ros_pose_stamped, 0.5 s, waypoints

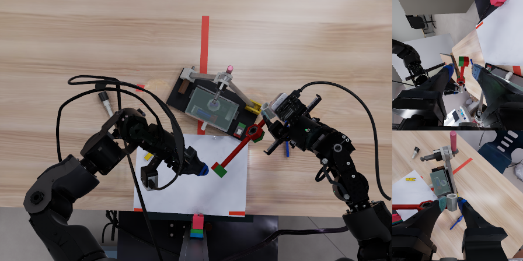R 349 -138 201, 47 54 -70, 76 -65 0, 22. L 211 7 211, -40 -73 -56, 36 43 -83, 37. Camera 222 20 1209, 7 0 -100, 4 -100 0
right_pose: {position: {x: 0.3490, y: -0.1379, z: 0.2011}, orientation: {x: -0.838, y: -0.385, z: -0.352, w: 0.161}}
right_gripper: {position: 0.0219}
left_pose: {position: {x: 0.2108, y: 0.0074, z: 0.2107}, orientation: {x: -0.268, y: -0.840, z: 0.462, w: 0.093}}
left_gripper: {position: 0.0371}

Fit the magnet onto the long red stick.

right_pose: {position: {x: 0.3481, y: -0.1345, z: 0.2048}, orientation: {x: -0.825, y: -0.399, z: -0.367, w: 0.156}}
right_gripper: {position: 0.0000}
left_pose: {position: {x: 0.2136, y: 0.0110, z: 0.2100}, orientation: {x: -0.249, y: -0.840, z: 0.473, w: 0.095}}
left_gripper: {position: 0.0698}
